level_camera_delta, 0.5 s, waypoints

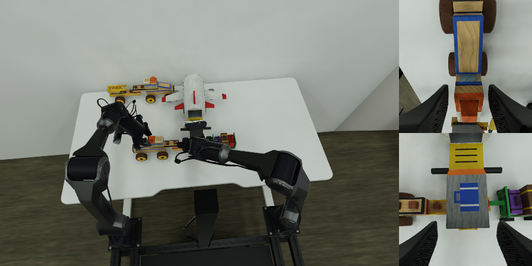R -17 844 440, -4 85 53, 100 1 5, 67. L -224 870 469, 34 94 1, -7 1 100, 45. Camera 1007, -1 87 50, 100 1 0

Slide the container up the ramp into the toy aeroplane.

R503510462524502502501 L500500500500500500501
